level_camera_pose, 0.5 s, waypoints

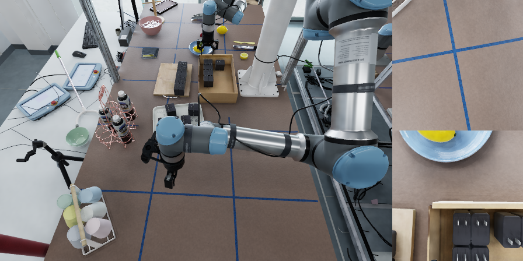R 74 866 1249, 0 100 0, 100 0 -3, 73. L -83 753 322, -4 100 3, 24 -2 97, 88. Camera 1008, 0 82 57, 100 0 0
R518716562500600500600500497073 L479688331496600503524498597088

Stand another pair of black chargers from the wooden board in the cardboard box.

R476721554500600499600500494081
